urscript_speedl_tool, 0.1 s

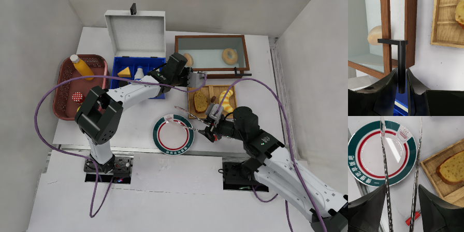R 134 701 187, -77 51 38, 47 4 88, 51. L 54 724 439, 56 67 49, 2 58 -81, 11. Camera 839, 1 95 31, 100 -2 0

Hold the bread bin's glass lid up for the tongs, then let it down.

speedl(in_tool([-0.018, -0.053, 0.133, 0.51, 0.12, -0.31]), a=5) # right
rq_move(112) # right
speedl(in_tool([-0.048, 0.055, 0.075, -0.07, -0.26, 0.02]), a=5) # left
rq_move(239) # left
